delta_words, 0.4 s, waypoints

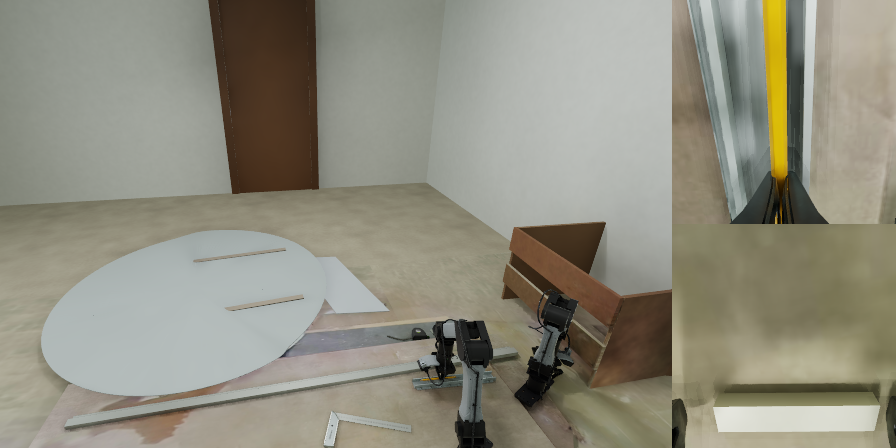R 928 1223 1179, 1 100 1, -4 1 -100, 97. L 435 1164 1084, 0 100 0, -11 0 99, 6. Camera 1242, 0 40 92, 100 0 0

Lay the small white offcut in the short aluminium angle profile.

R left 4 down 7 near 4 tipnear 1 tipleft 1 close 1 L down 13 near 6 ccw 1 close 6
